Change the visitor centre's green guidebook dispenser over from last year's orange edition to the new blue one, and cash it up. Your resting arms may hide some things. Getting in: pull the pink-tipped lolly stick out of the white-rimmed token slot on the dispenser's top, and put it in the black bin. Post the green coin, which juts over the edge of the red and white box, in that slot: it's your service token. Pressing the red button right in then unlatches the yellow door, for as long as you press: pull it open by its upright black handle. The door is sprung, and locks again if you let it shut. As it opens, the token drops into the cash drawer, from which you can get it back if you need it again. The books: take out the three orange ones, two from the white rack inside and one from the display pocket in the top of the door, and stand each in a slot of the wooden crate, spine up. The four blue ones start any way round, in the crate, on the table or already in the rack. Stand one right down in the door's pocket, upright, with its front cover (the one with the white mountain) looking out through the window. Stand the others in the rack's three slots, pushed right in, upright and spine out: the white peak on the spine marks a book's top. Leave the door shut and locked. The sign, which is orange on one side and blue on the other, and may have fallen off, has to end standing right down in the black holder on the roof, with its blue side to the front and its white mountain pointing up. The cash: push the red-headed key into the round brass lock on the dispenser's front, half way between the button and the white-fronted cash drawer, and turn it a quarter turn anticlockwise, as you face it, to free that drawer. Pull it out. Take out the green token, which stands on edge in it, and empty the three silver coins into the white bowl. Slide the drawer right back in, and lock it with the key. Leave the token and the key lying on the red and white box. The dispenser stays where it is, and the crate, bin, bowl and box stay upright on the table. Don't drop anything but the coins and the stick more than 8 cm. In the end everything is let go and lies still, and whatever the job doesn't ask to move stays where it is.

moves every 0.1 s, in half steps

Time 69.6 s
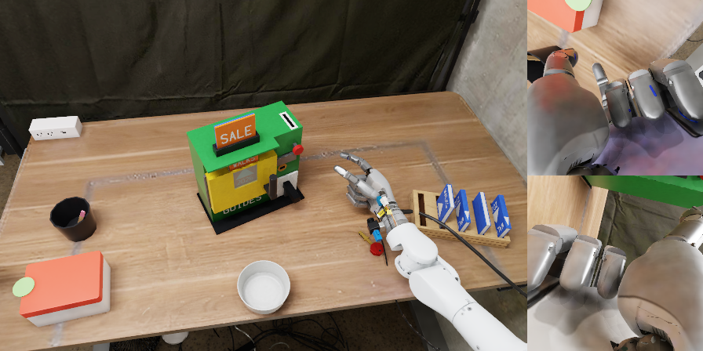C551 R548689413408493538471448419095e603661278 L357687352569572501430566528025e403623260

L489508468494468475500
L490506470496468475500
L493506469496470475500
L493510467494470475500e494488497
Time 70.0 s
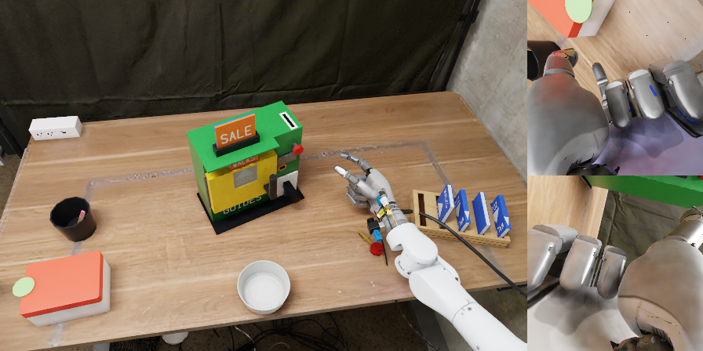C551 R548689413408493538471448419095e603661278 L355689344580557516441580509025e402622260

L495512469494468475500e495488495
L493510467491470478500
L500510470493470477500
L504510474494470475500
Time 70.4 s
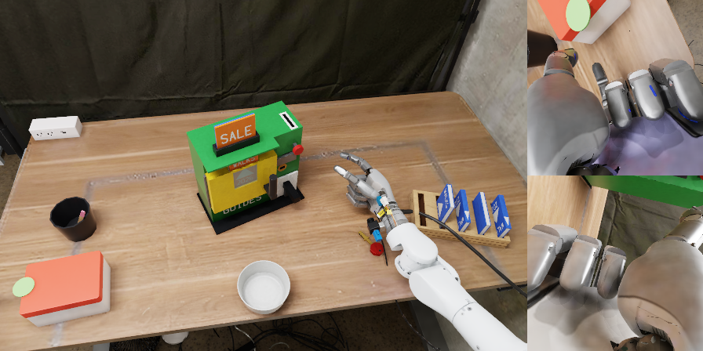C551 R548689413408493538471448419095e603661278 L355692338584545531455589493025e402621260

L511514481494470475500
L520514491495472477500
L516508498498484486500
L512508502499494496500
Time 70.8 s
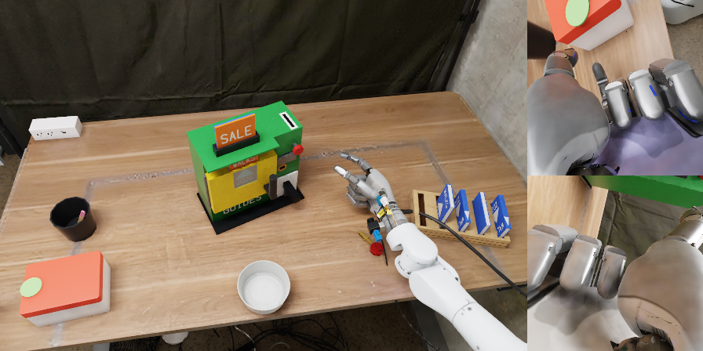C551 R548689413408493538471448419095e603661278 L357694336583536543468593484026e402622260

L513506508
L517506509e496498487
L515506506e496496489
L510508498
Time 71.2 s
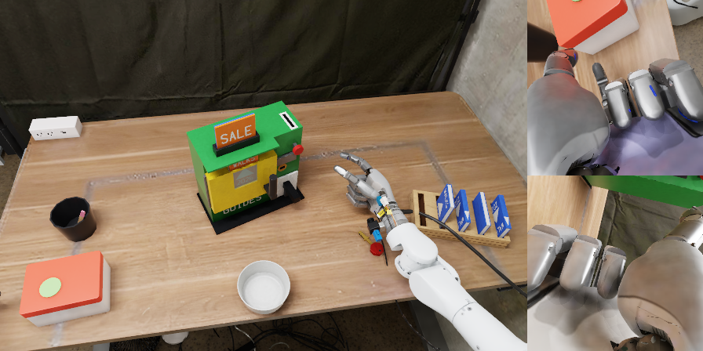C551 R548689413408493538471448419095e603661278 L360695338583535543469594484026e402622258

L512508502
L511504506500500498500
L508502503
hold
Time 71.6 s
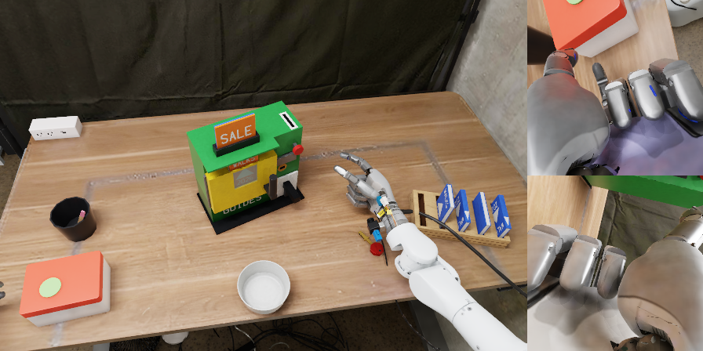C551 R548689413408493538471448419095e603661278 L362696338583535543469594484026e402623257

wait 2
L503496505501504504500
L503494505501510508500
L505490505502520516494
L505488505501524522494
